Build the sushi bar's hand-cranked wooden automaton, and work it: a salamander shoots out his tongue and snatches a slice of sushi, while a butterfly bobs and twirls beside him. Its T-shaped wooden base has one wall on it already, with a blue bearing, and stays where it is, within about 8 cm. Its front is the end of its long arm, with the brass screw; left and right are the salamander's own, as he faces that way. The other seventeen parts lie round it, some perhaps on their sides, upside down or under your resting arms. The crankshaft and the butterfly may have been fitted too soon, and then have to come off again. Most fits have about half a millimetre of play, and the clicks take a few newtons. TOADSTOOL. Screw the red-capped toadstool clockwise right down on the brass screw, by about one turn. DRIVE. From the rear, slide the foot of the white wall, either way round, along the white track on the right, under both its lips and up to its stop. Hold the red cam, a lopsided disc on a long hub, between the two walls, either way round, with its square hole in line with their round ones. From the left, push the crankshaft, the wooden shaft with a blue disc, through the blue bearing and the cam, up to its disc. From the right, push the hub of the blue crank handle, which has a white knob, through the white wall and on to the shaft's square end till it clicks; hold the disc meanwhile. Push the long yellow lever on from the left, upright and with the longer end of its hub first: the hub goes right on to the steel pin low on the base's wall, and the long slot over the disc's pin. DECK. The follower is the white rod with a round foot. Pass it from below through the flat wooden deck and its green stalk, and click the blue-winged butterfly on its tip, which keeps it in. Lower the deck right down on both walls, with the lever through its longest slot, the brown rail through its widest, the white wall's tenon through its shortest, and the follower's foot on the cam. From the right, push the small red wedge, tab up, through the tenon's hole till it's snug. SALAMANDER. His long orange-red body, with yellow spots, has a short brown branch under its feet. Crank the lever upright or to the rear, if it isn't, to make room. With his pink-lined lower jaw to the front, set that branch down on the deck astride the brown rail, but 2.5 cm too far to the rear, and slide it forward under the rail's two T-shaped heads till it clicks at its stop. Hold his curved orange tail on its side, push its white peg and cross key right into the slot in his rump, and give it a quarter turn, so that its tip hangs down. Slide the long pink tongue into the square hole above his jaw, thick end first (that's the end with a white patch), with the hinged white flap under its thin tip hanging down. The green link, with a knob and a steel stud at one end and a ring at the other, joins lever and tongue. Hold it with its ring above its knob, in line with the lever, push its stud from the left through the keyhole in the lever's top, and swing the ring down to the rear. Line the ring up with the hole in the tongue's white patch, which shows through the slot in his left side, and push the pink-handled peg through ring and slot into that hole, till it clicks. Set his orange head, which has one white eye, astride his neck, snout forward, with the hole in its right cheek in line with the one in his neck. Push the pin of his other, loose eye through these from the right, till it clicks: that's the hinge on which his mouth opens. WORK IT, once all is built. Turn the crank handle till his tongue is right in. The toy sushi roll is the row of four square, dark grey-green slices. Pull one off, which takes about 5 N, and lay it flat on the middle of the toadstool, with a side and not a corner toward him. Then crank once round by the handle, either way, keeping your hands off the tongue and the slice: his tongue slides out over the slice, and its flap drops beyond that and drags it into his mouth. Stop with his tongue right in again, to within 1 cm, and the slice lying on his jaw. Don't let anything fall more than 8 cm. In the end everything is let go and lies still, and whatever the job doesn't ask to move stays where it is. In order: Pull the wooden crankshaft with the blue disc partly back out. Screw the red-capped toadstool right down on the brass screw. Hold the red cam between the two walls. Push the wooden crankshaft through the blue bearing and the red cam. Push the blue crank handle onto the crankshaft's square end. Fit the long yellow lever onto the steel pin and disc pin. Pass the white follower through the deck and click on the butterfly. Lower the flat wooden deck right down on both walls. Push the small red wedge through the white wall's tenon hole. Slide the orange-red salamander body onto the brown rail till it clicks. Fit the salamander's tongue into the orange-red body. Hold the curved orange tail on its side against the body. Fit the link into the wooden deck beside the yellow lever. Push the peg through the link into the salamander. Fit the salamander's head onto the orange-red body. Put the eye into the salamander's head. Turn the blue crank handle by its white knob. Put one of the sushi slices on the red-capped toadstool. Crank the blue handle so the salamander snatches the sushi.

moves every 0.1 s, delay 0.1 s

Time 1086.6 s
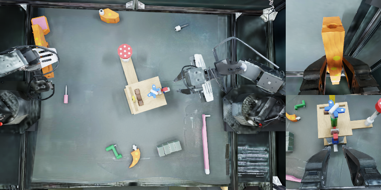C585 R540670266432571480475503597025 L419694295490597523404497474022

L505484505
L506491504
L506492505502499498490
L506492505502500498490
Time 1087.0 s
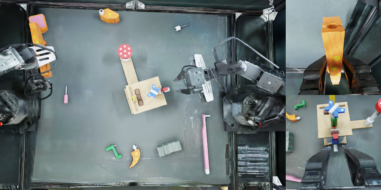C585 R540670266433571480475503597025 L419691295490597523404497474022

L505493505
L504495503
L503497502
L502499501
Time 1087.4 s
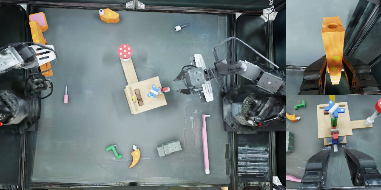C585 R540670266432571480475503597025 L420690296492597524404498474022

hold
hold
hold
R503497501496501499511 L512491505
R506494502491501497511 L523482509
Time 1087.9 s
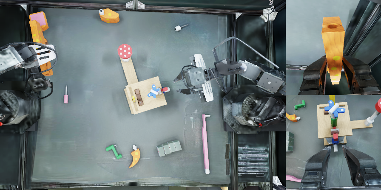C585 R540670265433571480475505597030 L422689297492597525404499474022

R507492504488502497506 L529478510501500500490
R505494504492501498500 L520486506
R501498502492501498500 L521486505
R498500501490501497500 L525483506
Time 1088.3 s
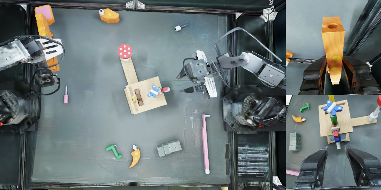C585 R542668266435571472478517596036 L430682301493596526404500474022

R497502501487502496500 L532479506
R498501501491501497500 L522486504
R497500501491501498500 L522487501500499500490
R496501501489501498500 L527483501
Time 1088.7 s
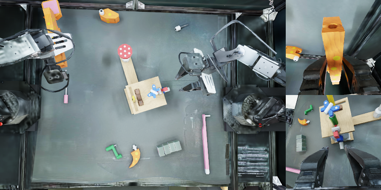C585 R541669266438570464480530593036 L439676303493596526404500473022

R496501502487502497500 L534479501
R497500502491501498500 L523485501
R496501502492501498500 L523486499501500500490
R495501502490501498500 L527484497
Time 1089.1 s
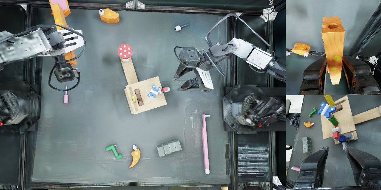C585 R540670267439567457483542589036 L448670303493596527404500473022

R495501501487502498500 L535480495
R497500501491501499500 L524486496
R496501502491501499500 L523486495501499500490
R495501503489502499500 L527484493
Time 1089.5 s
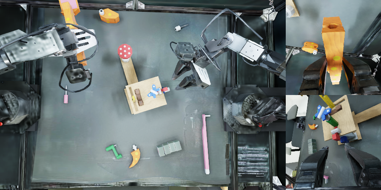C585 R539671267440563450487554583036 L458664302493596528404501473022

R495501504487502498500 L534481490501500499490
R496500503491501499500 L524487492
R496500503491501499500 L523487491
R495500503490502499500 L527486488500499499490
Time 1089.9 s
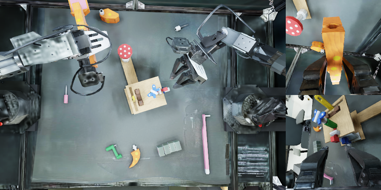C585 R537672268441557443490565575036 L468659299494596528404502473022

R495501504487502499500 L533483484
R497500503492501499500 L523487487
R497500504491501499500 L522488486
R495500504489501499500 L525487483500499498490
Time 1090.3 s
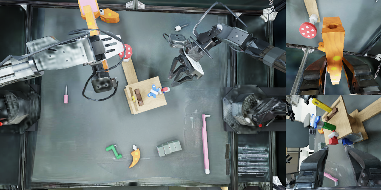C585 R535673270441551438494574567036 L478655295494596528404502473022

R495501505487502499500 L531485479
R496499504492501500500 L522489483
R497500504492501501500 L521491481
R496501505489501500500 L523490478500499498490
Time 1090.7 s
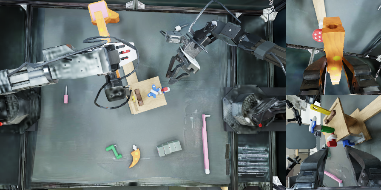C585 R534674271440544433497583556036 L487652289495596528404503473022

R496501507487502500500 L528488474
R498499505492501500500 L518491480
R497499505492501501500 L517492478
R496500506489501501500 L519492475500499498490
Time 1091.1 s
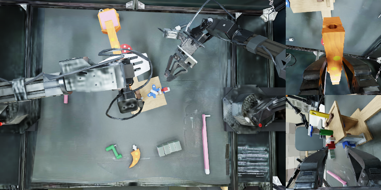C585 R532676273439536429500589545036 L495650281496596528404504473022

R496501508487502500500 L523491469
R498499506491502500500 L516493476
R498499506492501501500 L513493475500500498490
R498500507490501501500 L515494473
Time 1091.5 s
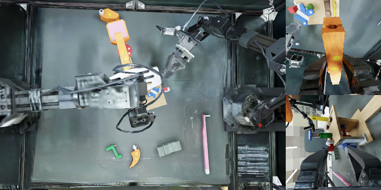C585 R531677276438527426502595532036 L502649272497596528404505472022

R497501509487502501500 L518494467499499498490
R498499506491502502500 L512495474
R498499506491502502500 L510496473
R498500508489502502500 L511496470
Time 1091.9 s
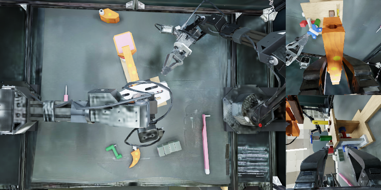C585 R530679278436517425503598519036 L507649262497596527404505472022

R498501509487502501500 L512496468500499498490
R493502506487502502500 L510497466
R488502500487502502500 L506497472
R490501497490501502500 L503496483500499498490
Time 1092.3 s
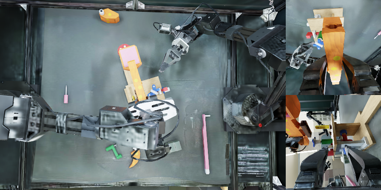C585 R527681281432504426504600502036 L511650251498596527404506472022

R490498490495499502500 L501494493
R490496487 L499494499
R491495486 L498494501
R492495487 L498493501
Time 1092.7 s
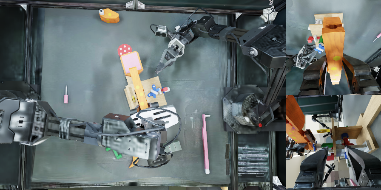C585 R524682279432500427504600497036 L512651248498596527404506472022

R493496488 L498493501
R494495488 L498493501
R495495488 L498494501
R495495488 L498494501
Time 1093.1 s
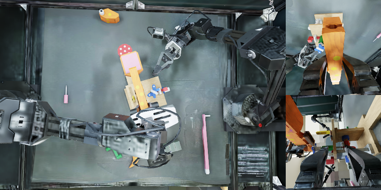C585 R522682277432500427503600497036 L512651249498596527404506471022

R498496489 L499495501
R500495491 L498494501
R501495493 L499496500
R501495493 L499496500
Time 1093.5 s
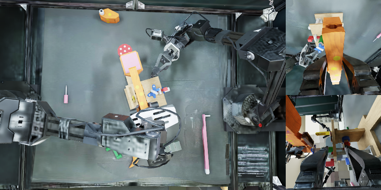C585 R521682276432500427504600497036 L512650249499596527404507471022

R501496493
R501495493
R501495495
R501494496
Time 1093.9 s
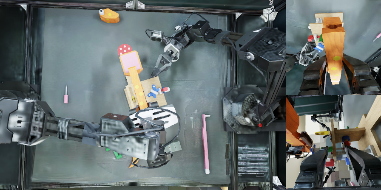C585 R521682275433500426504600496036 L512649249499596527404507471022

R501495499
R500497500
hold
hold
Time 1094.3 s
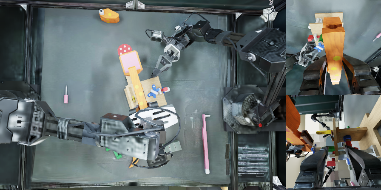C585 R521681275433500426503600497036 L512649249499596527404507471022

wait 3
R496500495 L501509497499500501490
R492499490501500501500 L503517495499500503490
R488499486 L504524494499500504490
R488500486 L504530493499500505490
R488500489 L504536492499500506490
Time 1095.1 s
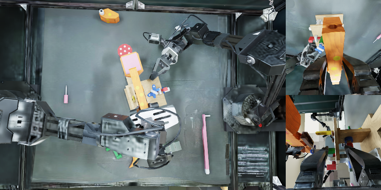C585 R518680271434500425502600498036 L513651248499597526405507471022

R490500491 L503538491499500507490
R493500495 L502531492500500506490
R497500499 L501529492500500505490
R499501501 L500528493500500505490
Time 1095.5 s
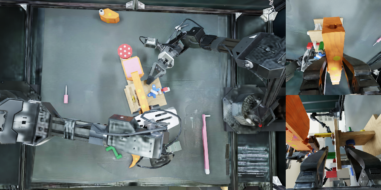C585 R516680268434500425502600499036 L514657246497597525405504471022

L500527493500500505490
L500526494500500505490
L500522494500500504490
L499522495500501504490
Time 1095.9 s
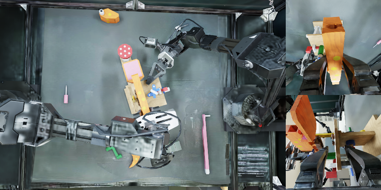C585 R515680268433500425502600499036 L514661245496597525405503470022

L499523495500501505490
L499523494500500505490
L499521494500500504490
L499518495500500504490
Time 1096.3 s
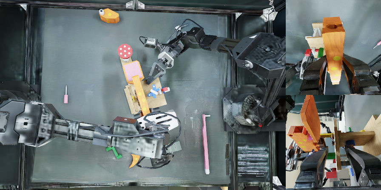C585 R515680268433500426502600499036 L514664244495597524404502471022

L499516496500500504490
L499515497500500504490
L499514497500501503490
L499514497
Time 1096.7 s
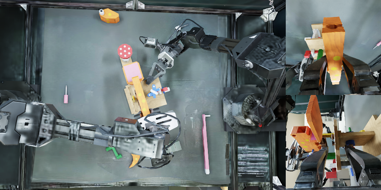C585 R515680268433500426502600499036 L514665244494597524404501471022

L499511498
L499507498
L499504499
L499502500
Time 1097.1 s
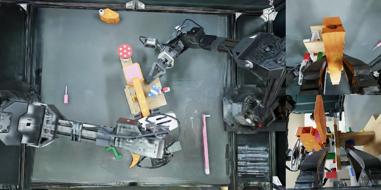C585 R515680268433500426502600499036 L514667243492597524404499471022

hold
hold
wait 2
L499501500
L499503500
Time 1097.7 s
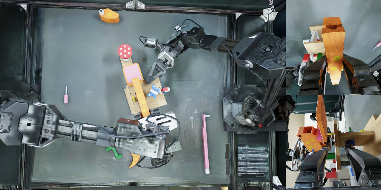C585 R515680268433500426502600499036 L514668243491597524404499471022

L499504499
L499502499
L499501499
L499499498
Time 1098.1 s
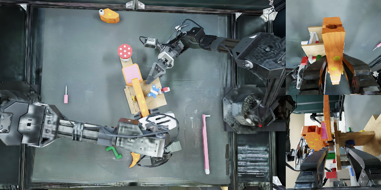C585 R515680268433500426502600498036 L513671243490596524404498471022

R500500500500500500464 L499499499
R500500500500500500464 L499498498
R500501500500500500479 L499500498
R500500500499501500493 L499501499
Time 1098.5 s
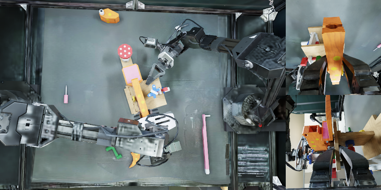C585 R515680268433501426502600499007 L513671243491596525404499471022

R499499499500500500493
R500500499500500500493 L499501498
hold
L499502499
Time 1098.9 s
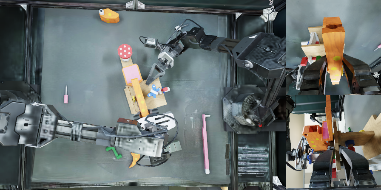C585 R515680268433500426502600498007 L513671243492597525404499471022

L500501499
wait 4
L499500502
L499500504
L499500506501499500490
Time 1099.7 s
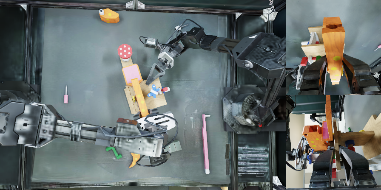C585 R515680268433500426502600498007 L513671243492597525404500471022

L499500507
L498501509
L498501510
L498501510
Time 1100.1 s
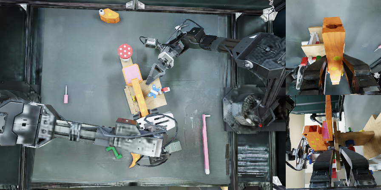C585 R515681268433500426502600498007 L513671243493597525404500471022

L498501510
L498501510
L498501510
L498501510
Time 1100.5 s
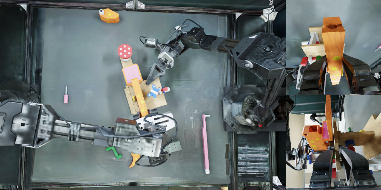C585 R515681268433501426502600499007 L513671243493597525404500472022

L498500510
L498500510
L498501510
L498500510
L498500510
L498500510
L498500510
L498500509
L498500510
L498500512
L498500512
L499499514502498501490
L499498515503498501490
L498499514502498501490
L498499511502498501490
L498499511502498501490
L499499510
L499499510
L499499509
L499498510
L499500510
L498500510
L499499510
L499499509
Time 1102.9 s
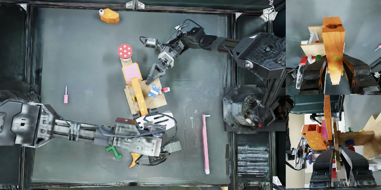C585 R515680268433501426502600499007 L513671245492596526404500471022

L500499505
L500500504
L500500504
L501499504
L500499503
L501499503
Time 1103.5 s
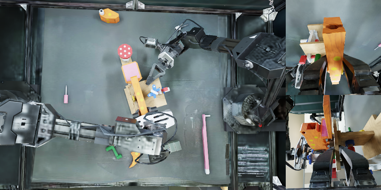C585 R515680268433501426502600499007 L513671245492596526404500471022

L501499503
L501499502
L501499498
L502499495
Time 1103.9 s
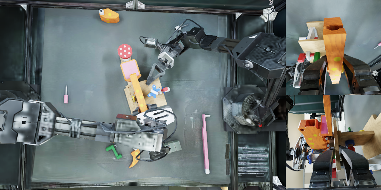C585 R515680268433501426502600499007 L512671247490596527405499469022

L501499495
R500500499 L501498499
L500498503501500499490
L500498504
R501500498 L500498506
R500500498 L499497509502500500490
R501500497 L499498512
R501500497 L499498513
R501500496 L498498514502499501490
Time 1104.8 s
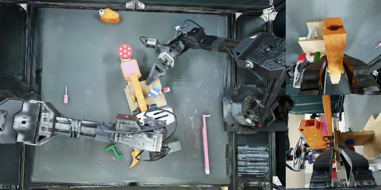C585 R516680268432500426502600498007 L512671247490596527405499470022

R501500496 L498498515
R501500497 L497497516
R501500497 L498497515
R501500497 L498498514
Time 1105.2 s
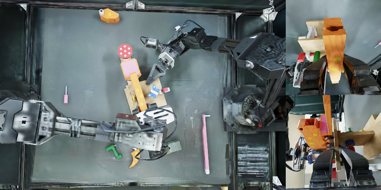C585 R516680268432500427502600498007 L512671248490596527405498470022

R501500497 L498498514
R500500496 L498498513
R500500497 L499498513
R500500497 L499498511
R500500497 L499498510
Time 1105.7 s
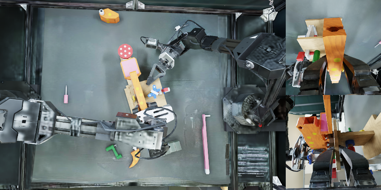C585 R516680268432500427502600498007 L512671249490595528405498470022

R500500497 L499498510
R500500498 L499498510
R500500498 L498498509
R500499498 L499498509
R500500498 L499497509
L499498509
L499498509
L499498509
L499498509
L499498510
L499498509
R500500498 L499498510
R500500498 L499498510
L499498509
L499499504500499500490
L500500499500500500490
L500500501500500500515
L500500501500500500515
L500500500500500500512
L499501491
L499501483498503500500
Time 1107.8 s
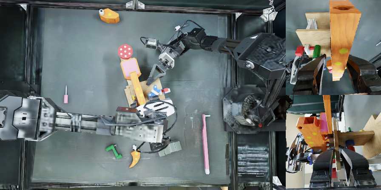C585 R516680268432501426502600499007 L512671254489595529405499468035

L499501483498503500500
L499499485
L501488484
L502476486
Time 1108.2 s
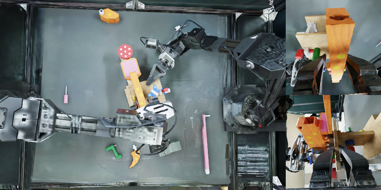C585 R516680268432501426502600499007 L512671250489595528405498469035

L504468488
L504471490
L504484493
L502495496
